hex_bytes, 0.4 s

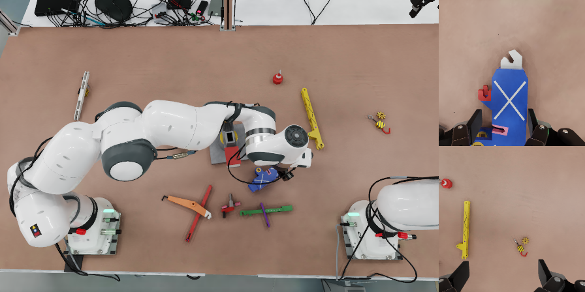R 597 587 660, 1 100 1, 97 -2 23, 89. L 197 1021 310, 1 100 3, 58 2 -82, 62. Camera 1060, -2 93 38, 100 3 0

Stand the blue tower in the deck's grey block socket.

8932D4AA28128113271AB8A25A358B77B7473034D1
